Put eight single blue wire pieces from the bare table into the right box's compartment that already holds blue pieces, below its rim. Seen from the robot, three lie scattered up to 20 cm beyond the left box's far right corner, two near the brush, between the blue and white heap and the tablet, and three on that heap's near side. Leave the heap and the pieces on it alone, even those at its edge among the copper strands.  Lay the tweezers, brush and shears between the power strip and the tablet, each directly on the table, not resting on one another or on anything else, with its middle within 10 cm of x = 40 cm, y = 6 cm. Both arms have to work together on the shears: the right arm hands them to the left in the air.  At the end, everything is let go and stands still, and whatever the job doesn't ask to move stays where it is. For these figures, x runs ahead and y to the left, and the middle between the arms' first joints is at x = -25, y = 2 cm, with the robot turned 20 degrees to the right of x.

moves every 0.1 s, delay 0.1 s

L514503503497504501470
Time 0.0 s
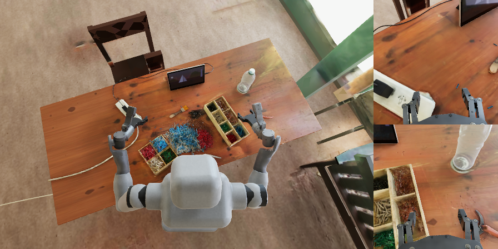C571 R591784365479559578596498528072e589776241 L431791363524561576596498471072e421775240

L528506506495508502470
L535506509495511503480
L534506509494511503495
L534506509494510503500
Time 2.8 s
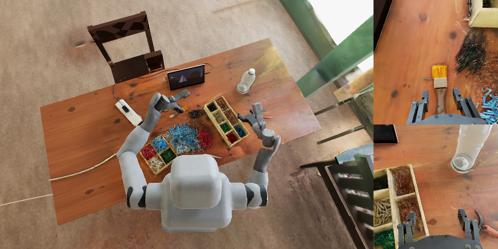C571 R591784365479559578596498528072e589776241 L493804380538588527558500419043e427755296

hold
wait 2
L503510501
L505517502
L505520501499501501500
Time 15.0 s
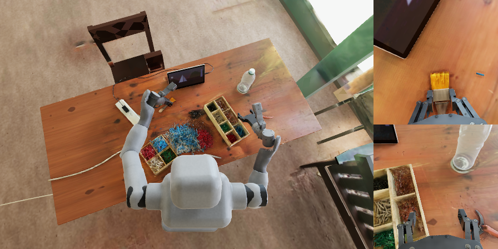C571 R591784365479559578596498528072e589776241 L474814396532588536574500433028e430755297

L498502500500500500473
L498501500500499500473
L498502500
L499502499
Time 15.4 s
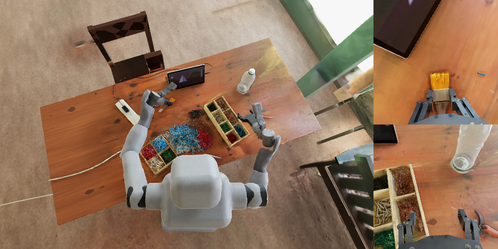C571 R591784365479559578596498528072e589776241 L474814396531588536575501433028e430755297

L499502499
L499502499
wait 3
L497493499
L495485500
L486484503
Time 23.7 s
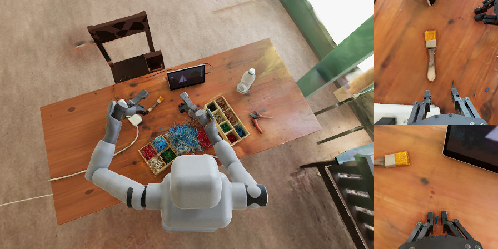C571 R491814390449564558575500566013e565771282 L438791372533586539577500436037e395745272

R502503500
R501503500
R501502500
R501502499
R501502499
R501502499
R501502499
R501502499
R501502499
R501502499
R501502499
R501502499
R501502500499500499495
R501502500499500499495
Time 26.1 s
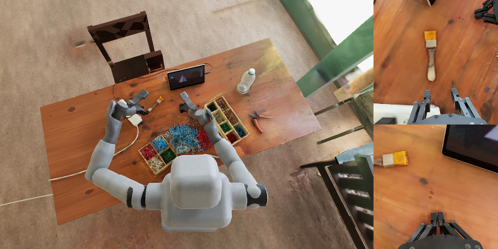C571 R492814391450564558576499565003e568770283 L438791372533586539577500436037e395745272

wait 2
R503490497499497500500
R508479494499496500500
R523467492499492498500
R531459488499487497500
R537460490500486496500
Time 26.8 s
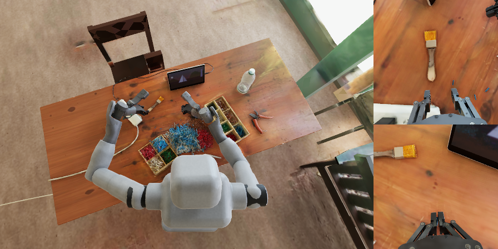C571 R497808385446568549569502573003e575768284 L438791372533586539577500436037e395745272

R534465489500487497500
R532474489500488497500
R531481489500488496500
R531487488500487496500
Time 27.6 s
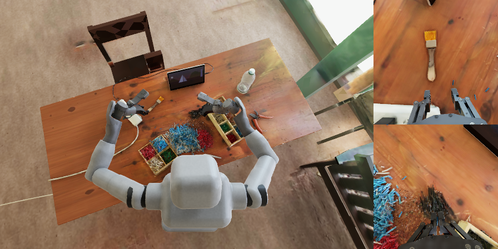C571 R525797371440577521535502594003e605751288 L438791372533586539577500436037e395745272

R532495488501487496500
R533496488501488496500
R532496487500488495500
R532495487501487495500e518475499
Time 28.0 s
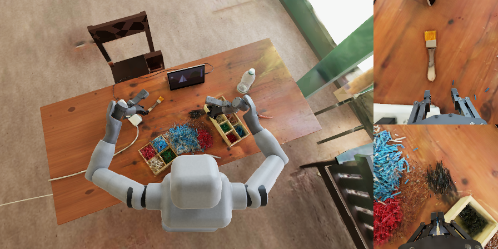C571 R539797365442581509517501599003e613743287 L438791372533586539577500436037e395745272

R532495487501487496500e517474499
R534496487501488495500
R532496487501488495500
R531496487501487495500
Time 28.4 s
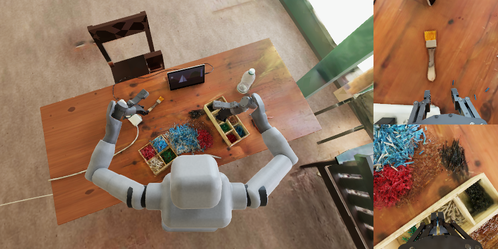C571 R552797358447585498498501600003e619735286 L438791372533586539577500436037e395745272

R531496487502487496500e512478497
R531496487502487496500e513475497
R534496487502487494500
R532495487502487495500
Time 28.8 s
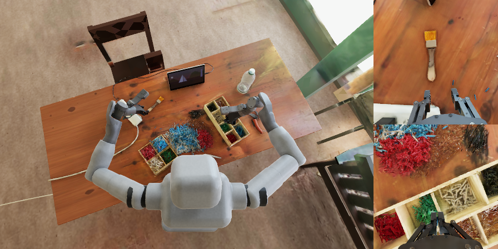C571 R565797352454588489479501598003e623727285 L438791372533586539577500436037e395745272

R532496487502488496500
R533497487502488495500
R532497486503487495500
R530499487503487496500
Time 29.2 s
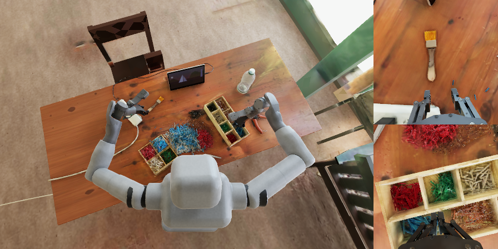C571 R579798346462591483462501592003e627719283 L438791372533586539577500436037e395745272

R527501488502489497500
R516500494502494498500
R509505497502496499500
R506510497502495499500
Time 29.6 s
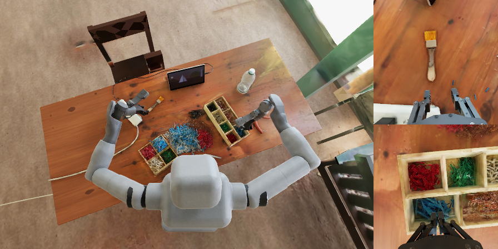C571 R586799342467592482453501588003e629716281 L438791372533586539577500436037e395745272

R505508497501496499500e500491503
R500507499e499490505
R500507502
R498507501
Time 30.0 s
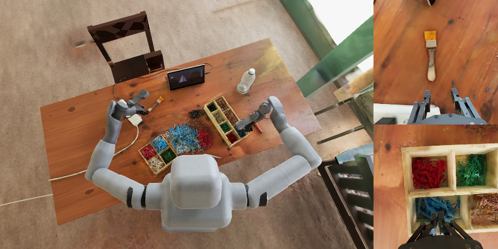C571 R588804341468593481450500586003e628714282 L438791372533586539577500436037e395745272

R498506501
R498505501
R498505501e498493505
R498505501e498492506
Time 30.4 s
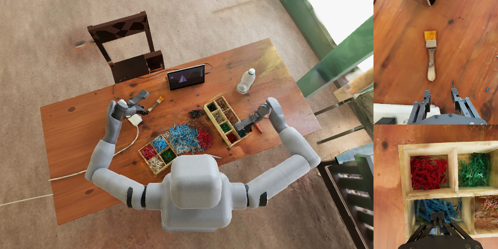C571 R588807340468593481450500586003e628715283 L438791372533586539577500436037e395745272

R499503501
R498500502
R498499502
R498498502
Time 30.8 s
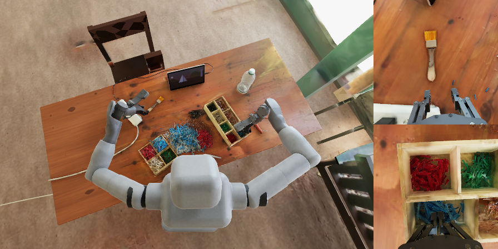C571 R588809340468593481450501586003e627713284 L438791372533586539577500436037e395745272

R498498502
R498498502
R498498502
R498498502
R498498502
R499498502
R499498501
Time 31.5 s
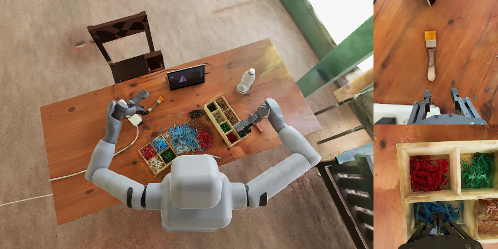C571 R588809340468593481449500586003e627713284 L438791372533586539577500436037e395745272

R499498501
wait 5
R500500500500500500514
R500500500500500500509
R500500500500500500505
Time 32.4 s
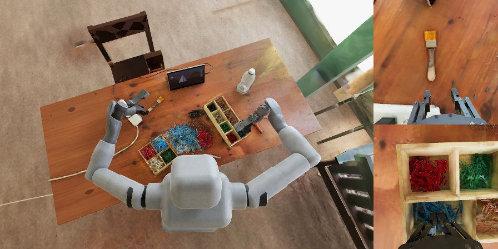C571 R587809340468593481449500586012e627713284 L438791372533586539577500436037e395745272

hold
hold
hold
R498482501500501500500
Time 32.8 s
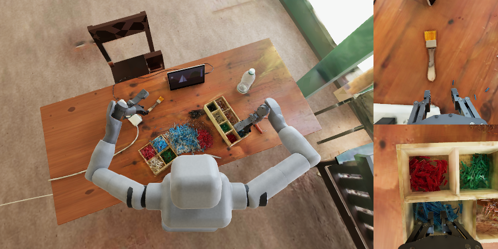C571 R587809340468593481449500586012e627713284 L438791372533586539577500436037e395745272

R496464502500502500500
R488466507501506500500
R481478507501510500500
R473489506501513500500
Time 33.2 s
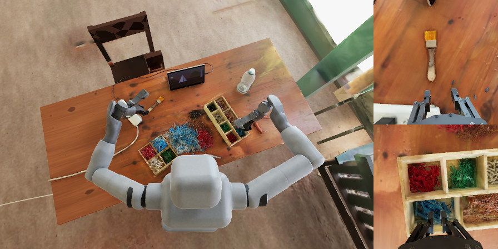C571 R583798342467593484457501590012e629709282 L438791372533586539577500436037e395745272

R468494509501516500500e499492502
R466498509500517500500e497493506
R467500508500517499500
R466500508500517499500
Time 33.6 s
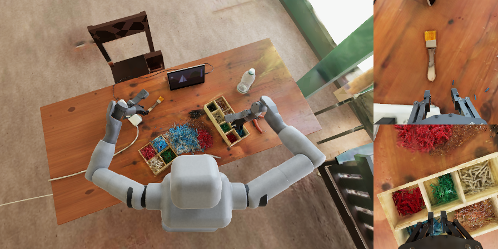C571 R570796345465593494483500599012e628708283 L438791372533586539577500436037e395745272

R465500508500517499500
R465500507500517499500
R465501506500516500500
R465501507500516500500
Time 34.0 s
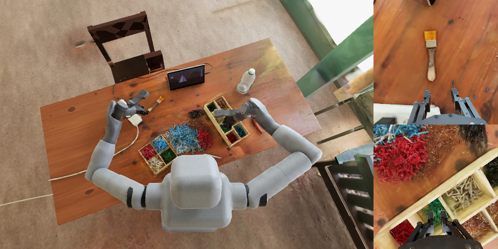C571 R557796349466594503507499600012e626709286 L438791372533586539577500436037e395745272

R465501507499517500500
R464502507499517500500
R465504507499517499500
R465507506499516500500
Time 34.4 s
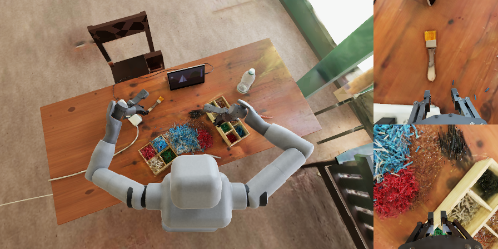C571 R544796352468594512534499594012e621714292 L438791372533586539577500436037e395745272

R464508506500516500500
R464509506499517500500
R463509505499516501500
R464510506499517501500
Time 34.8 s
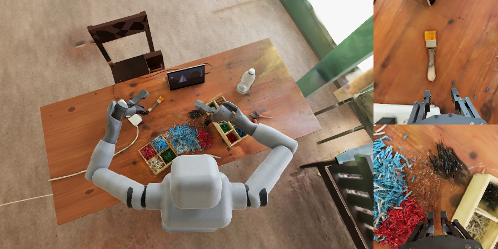C571 R528799355473594520559500581012e611728298 L438791372533586539577500436037e395745272

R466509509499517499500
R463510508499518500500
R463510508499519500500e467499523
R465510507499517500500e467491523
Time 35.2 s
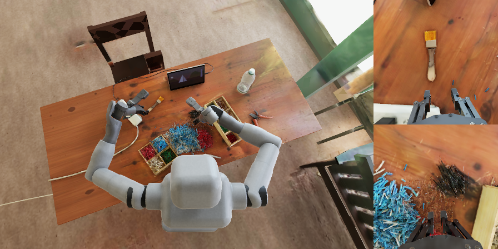C571 R513803358479595524579502562012e598735304 L438791372533586539577500436037e395745272

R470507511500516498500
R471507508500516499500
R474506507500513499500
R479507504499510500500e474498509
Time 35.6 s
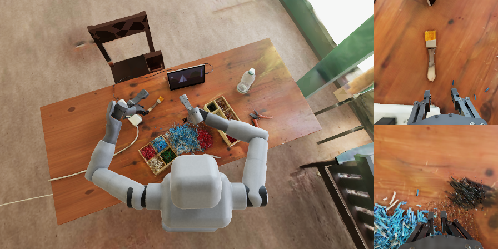C571 R503804362486595529590500545012e587734310 L438791372533586539577500436037e395745272

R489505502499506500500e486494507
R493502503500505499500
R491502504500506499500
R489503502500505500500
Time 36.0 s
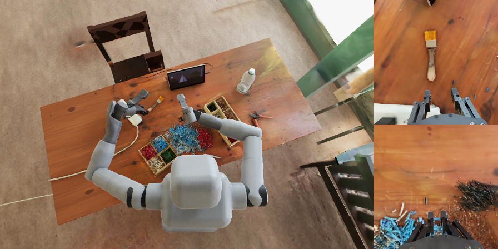C571 R497806363490595529594500534012e579733312 L438791372533586539577500436037e395745272

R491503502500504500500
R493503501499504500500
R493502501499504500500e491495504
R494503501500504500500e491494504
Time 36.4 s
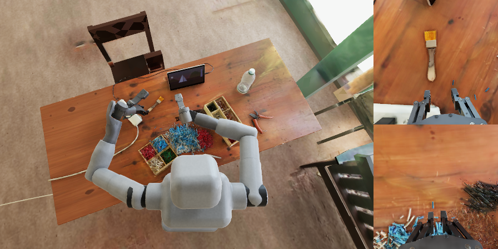C571 R494807363491595529596500528012e574734313 L438791372533586539577500436037e395745272

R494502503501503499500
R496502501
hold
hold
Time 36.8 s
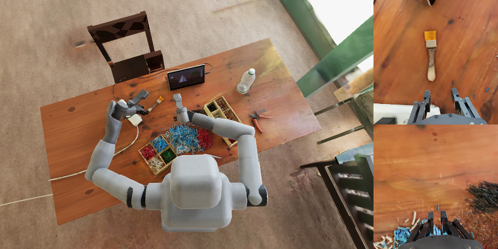C571 R492807364492595530596500526012e571733314 L438791372533586539577500436037e395745272

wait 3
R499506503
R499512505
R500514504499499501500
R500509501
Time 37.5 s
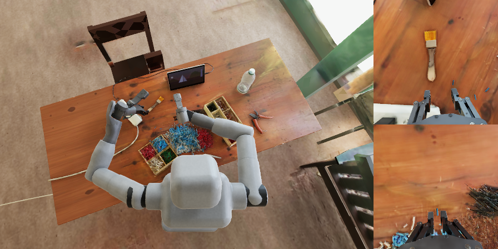C571 R492811365492595530596500526012e570733314 L438791372533586539577500436037e395745272

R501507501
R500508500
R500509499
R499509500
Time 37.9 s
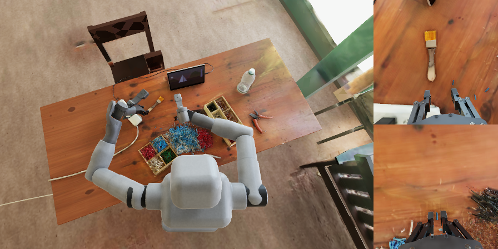C571 R492813366492595530596500526012e570734313 L438791372533586539577500436037e395745272

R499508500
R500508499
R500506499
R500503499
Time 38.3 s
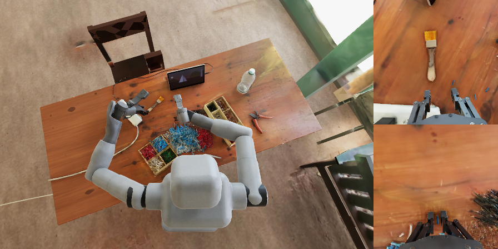C571 R492815367491595530596500526012e569735313 L438791372533586539577500436037e395745272

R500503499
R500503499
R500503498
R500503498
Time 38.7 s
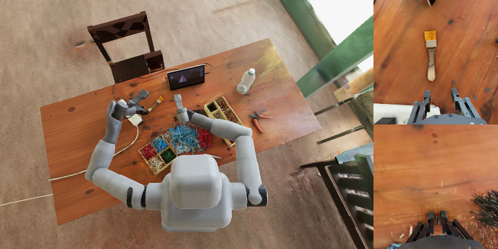C571 R492815367491595530596500526012e569735313 L438791372533586539577500436037e395745272

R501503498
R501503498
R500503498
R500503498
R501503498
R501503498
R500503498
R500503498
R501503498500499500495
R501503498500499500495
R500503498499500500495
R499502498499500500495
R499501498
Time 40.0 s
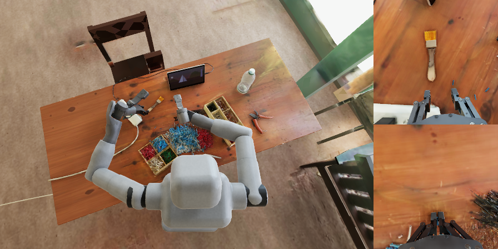C571 R492816367492595530596500527003e569735313 L438791372533586539577500436037e395745272

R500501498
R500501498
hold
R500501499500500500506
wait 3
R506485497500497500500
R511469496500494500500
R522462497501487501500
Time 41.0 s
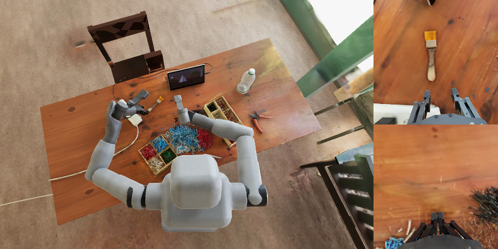C571 R495811365491595528595500531003e574733313 L438791372533586539577500436037e395745272

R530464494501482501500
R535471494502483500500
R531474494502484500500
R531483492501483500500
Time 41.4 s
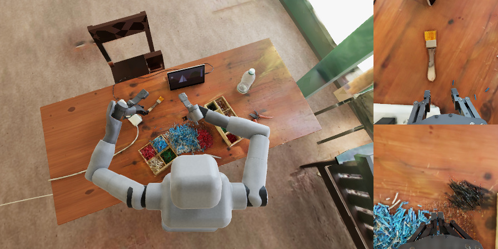C571 R507800362483595526584500554000e591726311 L438791372533586539577500436037e395745272

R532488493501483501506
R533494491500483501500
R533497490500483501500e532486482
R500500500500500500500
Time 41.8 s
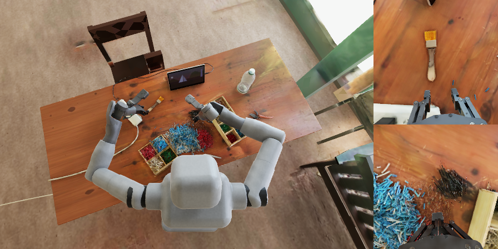C571 R519797359475594521567501574000e603724306 L438791372533586539577500436037e395745272

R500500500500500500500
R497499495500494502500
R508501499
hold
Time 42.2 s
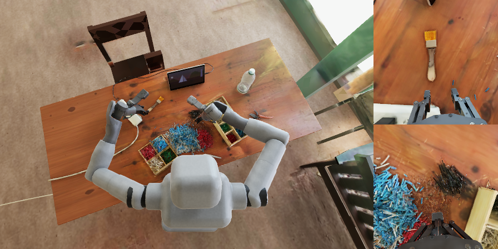C571 R520797359475594521567501574000e605722305 L438791372533586539577500436037e395745272

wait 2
R497493500500504500514
R495487499501509501510
R490494500503513502506
R490505500503517501500e493495506
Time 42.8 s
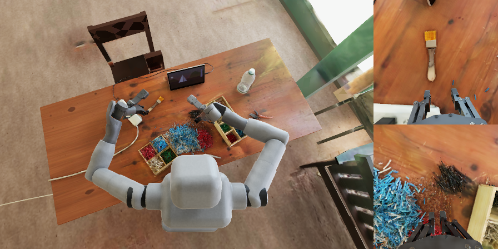C571 R518794359476594525574501567010e604722306 L438791372533586539577500436037e395745272

R489513497501518501500e489500508
R490512498502518500500
R489513498502519500500
R487515495502518500500
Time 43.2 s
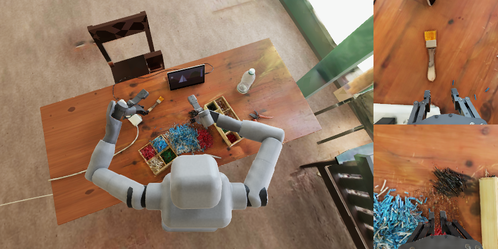C571 R514798359483592534590501544010e600724308 L438791372533586539577500436037e395745272

R488514495502517501500
R490513495501514501500
R493511497501512500500
R495509498500508500500
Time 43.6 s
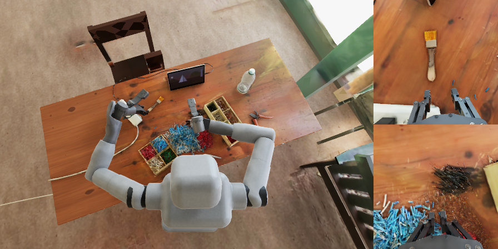C571 R510803357492591541598500519010e593729309 L438791372533586539577500436037e395745272

R496508499500505500500e492498505
R498507500501505500500e493495505
R498505501501504499500
R498506501501504499500
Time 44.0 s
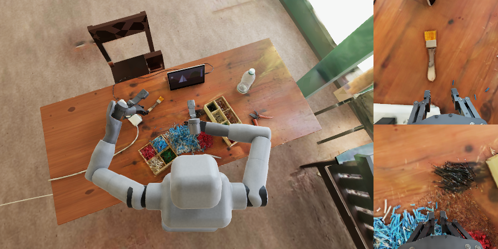C571 R509806357494591541599501513010e590730310 L438791372533586539577500436037e395745272

R499505500500504500500
R500504499
Re499496502
Re499495502
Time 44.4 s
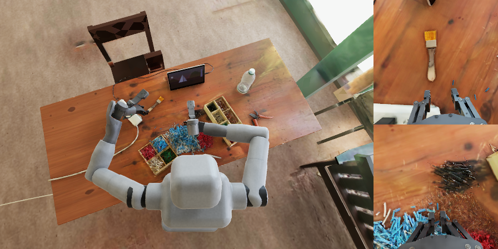C571 R508808357496591541600501509010e588731311 L438791372533586539577500436037e395745272

hold
hold
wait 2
R500505505
R500509509
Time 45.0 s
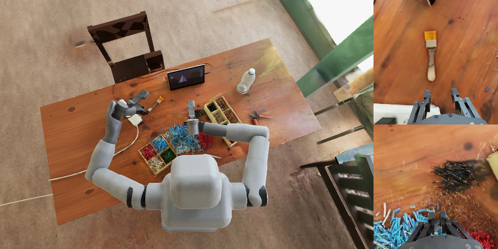C571 R508808358495591542600501509010e587730311 L438791372533586539577500436037e395745272

R501509509501499499500
R501508507
R501505503
R501505501
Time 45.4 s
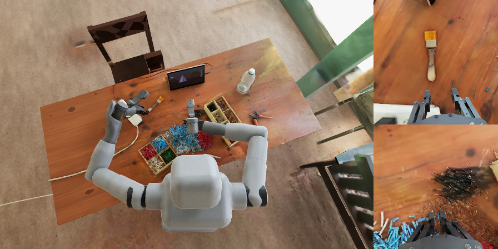C571 R508811361496590543600500510010e586731312 L438791372533586539577500436037e395745272

R500507500
R500508500
R500508500
R500508501
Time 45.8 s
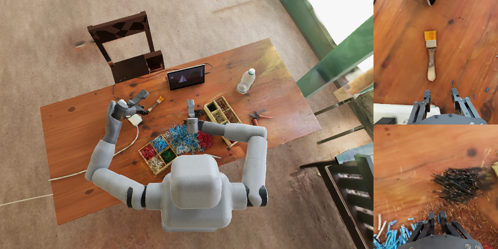C571 R508813361496590543600500510010e586731311 L438791372533586539577500436037e395745272

R501506500e499497502
R501502499e500496502
hold
hold
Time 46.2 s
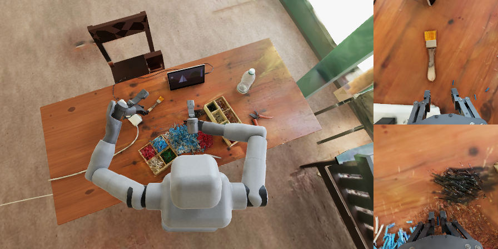C571 R508815361496590542600500510010e585731312 L438791372533586539577500436037e395745272

hold
hold
R500501500
R500503500
R500502500
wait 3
R500501500500500500495
R500501500500500500495
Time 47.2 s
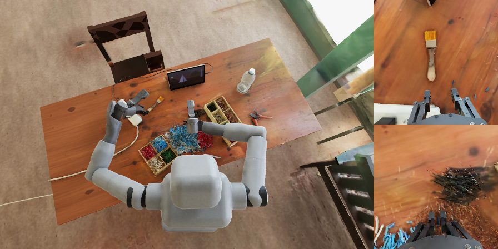C571 R508815361496590543600500510007e585731312 L438791372533586539577500436037e395745272

R500501500500500500495
hold
hold
hold
R500500500500500500506
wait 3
R503487499499498500500
R505473498499496500500
